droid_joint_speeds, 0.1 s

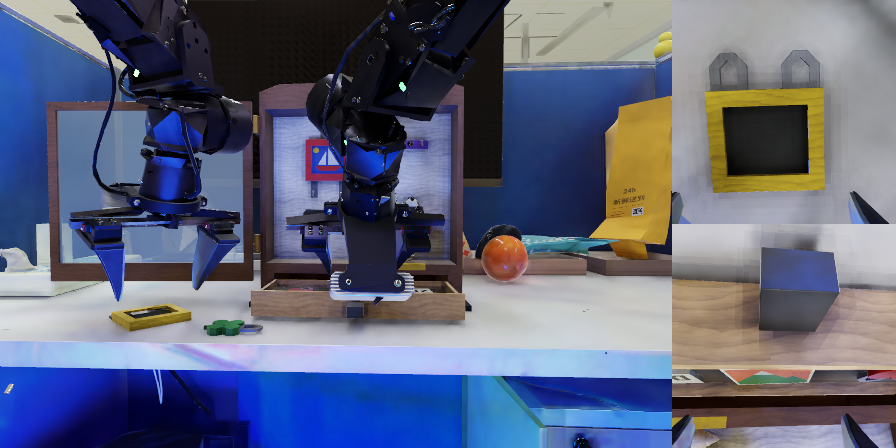R joints 36 120 86 -18 21 -155, 475 -47 55, 66 3 -75, -4 100 0, 70. L joints -25 121 97 -57 -18 -65, 423 173 44, 22 20 -95, 68 -74 0, 78. Camera -39 -17 124, 100 0 -3, 0 -100 0

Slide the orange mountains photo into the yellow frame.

[-0.01, 0.10, 0.01, 0.11, -0.01, -0.01, 0.22, 0.02, 0.03, -0.06, 0.12, 0.00, 0.02, 0.11]
